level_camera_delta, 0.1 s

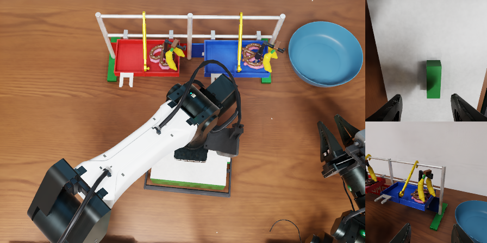R 287 664 228, -36 4 93, 93 0 36, 34. L 18 777 213, 2 100 2, -11 2 -99, 43. Camera 901, -1 94 33, 100 1 0

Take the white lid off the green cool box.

R500500500500500500499 L496522493497500502501
